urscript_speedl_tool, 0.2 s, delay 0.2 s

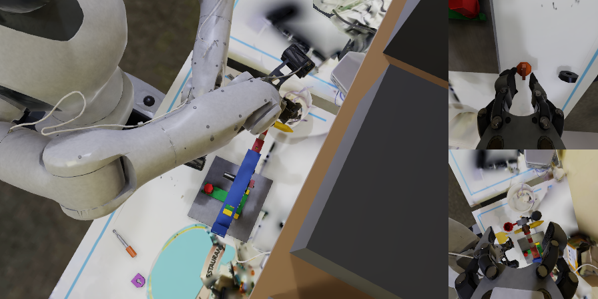R 131 893 401, 34 83 44, 69 10 -72, 99. L -74 1169 362, -9 97 -23, -94 -1 35, 24. Camera 1199, 0 96 29, 100 0 0

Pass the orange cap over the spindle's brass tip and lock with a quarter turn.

speedl(in_tool([0.000, 0.000, 0.000, 0.00, 0.00, 0.00]), a=5) # right
rq_move(43) # right
speedl(in_tool([0.000, 0.003, -0.002, -0.01, 0.01, 0.02]), a=5) # left
rq_move(255) # left
